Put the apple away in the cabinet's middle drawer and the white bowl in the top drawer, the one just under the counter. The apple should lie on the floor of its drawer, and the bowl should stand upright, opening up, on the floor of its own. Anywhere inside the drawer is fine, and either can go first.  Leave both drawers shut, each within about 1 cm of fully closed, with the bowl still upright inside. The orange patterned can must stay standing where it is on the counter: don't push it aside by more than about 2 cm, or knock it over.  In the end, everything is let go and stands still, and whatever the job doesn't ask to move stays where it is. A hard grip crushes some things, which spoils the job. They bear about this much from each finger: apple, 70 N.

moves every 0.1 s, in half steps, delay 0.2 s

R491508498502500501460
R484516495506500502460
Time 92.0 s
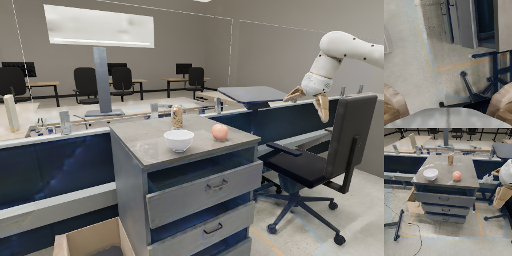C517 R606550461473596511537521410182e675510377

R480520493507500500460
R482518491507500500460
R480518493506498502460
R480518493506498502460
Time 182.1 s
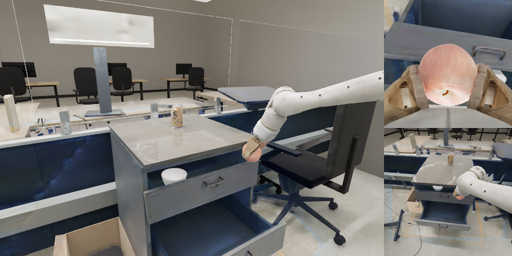C517 R562594466471590531575501567078e658509391

R503534500
R503534500
R503536500
R501536498
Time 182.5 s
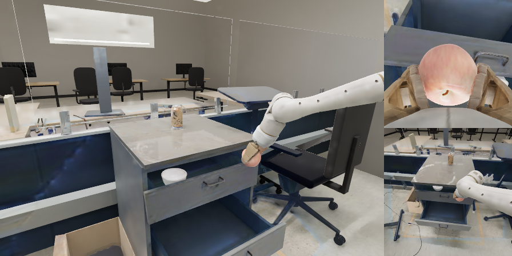C517 R561600466471590531575501567078e657509392

R503534500
R503534500
R502536501
R501536498
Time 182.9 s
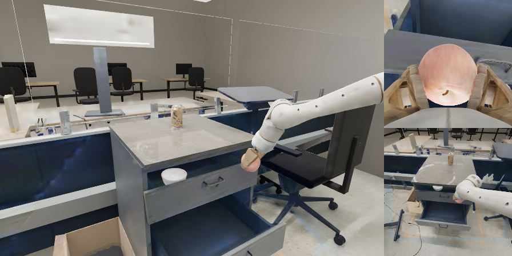C517 R561606466471590531575501567078e655510394

R501536498
R503534500
R503534500
R503536500
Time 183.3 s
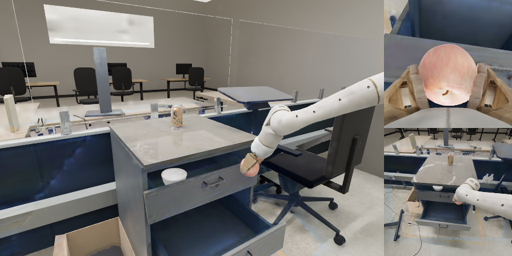C517 R561612466471590531575501567078e653510395

R503536500
R503538500
R503534500
R504534498
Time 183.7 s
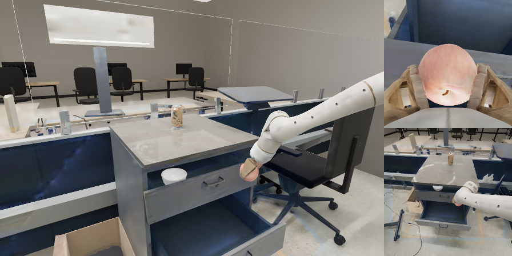C517 R561617466471590531575501567078e651510397

R503534500498500496490
R503536500
R501538498
R502534497
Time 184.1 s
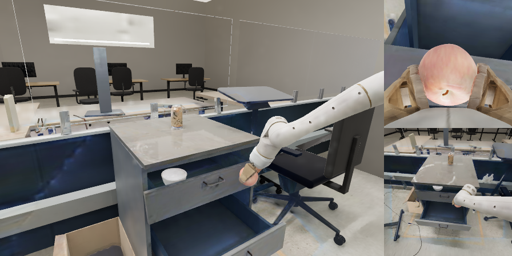C517 R561623466472591531575500567078e648511399

R501534496
R500534497
R500538497
R501538498
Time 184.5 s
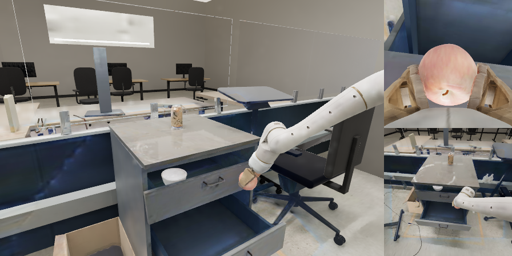C517 R560629466472591531575500566078e646512401

R502534497
R502534497
R500536497
R501538496
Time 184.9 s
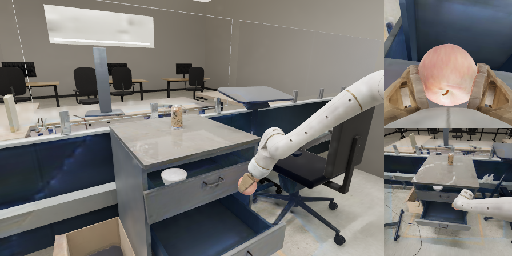C517 R560634466472591531575500566078e642513403

R501538496
R502534497
R502534497
R502536497
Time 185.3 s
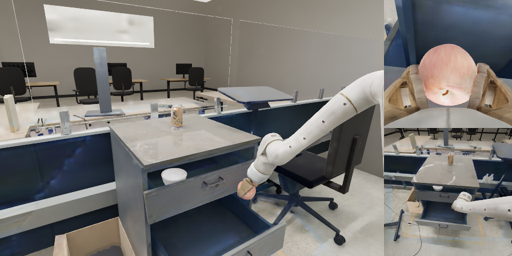C517 R560640466472591531575500566078e639514405

R501538496
R501538496
R502534497
R502534497
